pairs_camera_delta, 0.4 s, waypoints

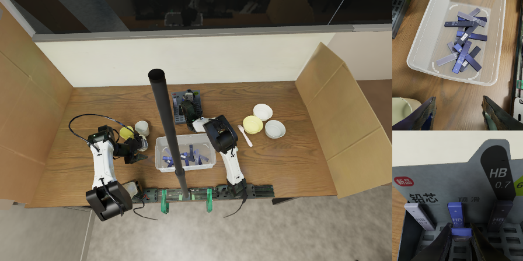R -65 -173 1127, -20 -61 77, 98 -10 17, 18. L -250 107 884, 64 18 75, 31 83 -46, 50. Camera 1007, 0 -48 -88

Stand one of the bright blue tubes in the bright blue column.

R: position x=-6 y=-2 z=+13 rotation rx=-9.0 ry=+5.3 rz=-2.5 grip=-14 | L: grip=+1
